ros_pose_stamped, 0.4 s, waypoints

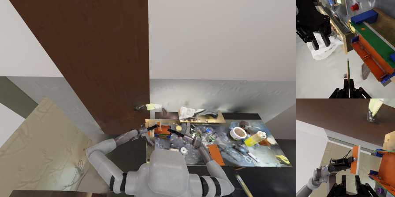R 432 -95 180, 40 92 1, 28 -11 -95, 19. L 474 3 167, 49 -80 -35, 9 44 -89, 2. Camera -63 66 1197, 65 3 -76, 4 -100 -1
right_pose: {position: {x: 0.4324, y: -0.0954, z: 0.1803}, orientation: {x: -0.701, y: 0.040, z: -0.249, w: 0.667}}
right_gripper: {position: 0.0185}
left_pose: {position: {x: 0.4736, y: 0.0030, z: 0.1667}, orientation: {x: -0.096, y: 0.815, z: -0.519, w: 0.237}}
left_gripper: {position: 0.0023}

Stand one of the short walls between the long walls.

right_pose: {position: {x: 0.4195, y: -0.1394, z: 0.1724}, orientation: {x: -0.780, y: -0.126, z: -0.359, w: 0.497}}
right_gripper: {position: 0.0197}
left_pose: {position: {x: 0.4794, y: 0.0132, z: 0.1652}, orientation: {x: -0.029, y: 0.939, z: -0.270, w: 0.210}}
left_gripper: {position: 0.0000}
